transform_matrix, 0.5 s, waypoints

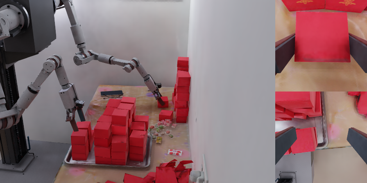R 389 -407 208, 25 1 -97, -3 -100 -2, 78. L 680 276 28, 52 11 -85, 22 -98 0, 68. Camera 886 -1699 990, -17 90 -41, 98 18 0
right matrix: 0.968 -0.027 0.251 0.389 -0.030 -1.000 0.008 -0.407 0.251 -0.015 -0.968 0.208; gripper: 0.078
left matrix: 0.826 0.215 0.520 0.680 0.184 -0.977 0.112 0.276 0.532 0.003 -0.847 0.028; gripper: 0.068

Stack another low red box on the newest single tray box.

right matrix: 0.967 -0.027 0.252 0.390 -0.030 -1.000 0.008 -0.407 0.252 -0.015 -0.968 0.208
left matrix: 0.826 0.217 0.520 0.681 0.188 -0.976 0.110 0.275 0.532 0.007 -0.847 0.030; gripper: 0.058
